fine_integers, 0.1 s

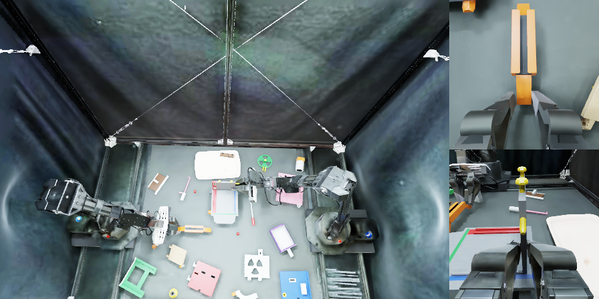R 173 -38 85, 0 94 -33, 100 -1 -3, 6. L -10 195 38, 2 -49 -87, -100 2 -4, 17. Camera -212 12 1254, 44 -1 -90, 2 -100 2
17308,-3779,8476,-14655,-14260,-10101,598,-963,19454,3754,19170,-19759,5365,1741

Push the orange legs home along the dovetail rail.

17062,-4093,7610,-14877,-14424,-9845,0,-1136,18966,8155,19462,-19153,5142,0
